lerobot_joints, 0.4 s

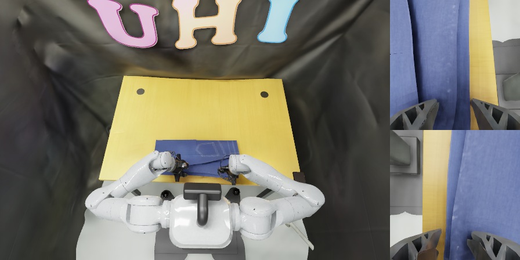R joints -55 -25 33 -135 -20 59 80, 263 -175 60, 7 6 -100, 100 3 8, 30. L joints 75 -33 -52 -129 3 46 -61, 275 77 58, 8 -47 -88, -100 0 -9, 31. Camera -94 22 1266, 47 1 -88, 3 -100 1
{"right_j1.pos": -54.9, "right_j2.pos": -24.5, "right_j3.pos": 33.1, "right_j4.pos": -135.2, "right_j5.pos": -20.4, "right_j6.pos": 59.0, "right_j7.pos": 79.5, "right_grip.pos": 39, "left_j1.pos": 74.5, "left_j2.pos": -32.8, "left_j3.pos": -51.6, "left_j4.pos": -129.4, "left_j5.pos": 2.6, "left_j6.pos": 45.6, "left_j7.pos": -61.4, "left_grip.pos": 39}

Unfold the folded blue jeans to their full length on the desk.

{"right_j1.pos": -52.9, "right_j2.pos": -24.2, "right_j3.pos": 28.6, "right_j4.pos": -134.2, "right_j5.pos": -17.2, "right_j6.pos": 59.1, "right_j7.pos": 74.3, "right_grip.pos": 38, "left_j1.pos": 75.5, "left_j2.pos": -33.2, "left_j3.pos": -50.8, "left_j4.pos": -128.1, "left_j5.pos": 3.1, "left_j6.pos": 44.3, "left_j7.pos": -60.3, "left_grip.pos": 38}
